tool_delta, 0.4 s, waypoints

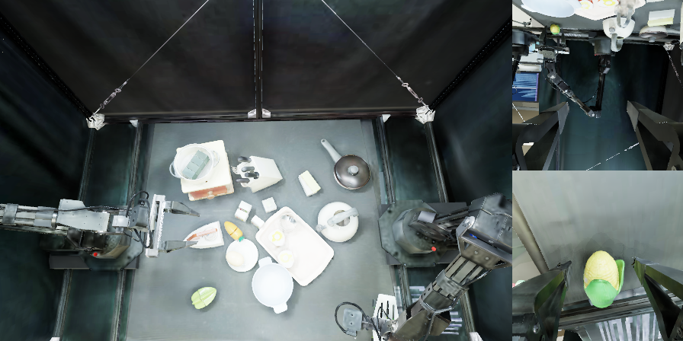R 331 1033 -88, 1 100 2, 18 -2 98, 63. L -167 827 144, 99 15 -4, 3 6 100, 63. Camera 1062, -1 94 34, 100 1 0

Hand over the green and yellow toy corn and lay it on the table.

R461499506500500500500 L500500500
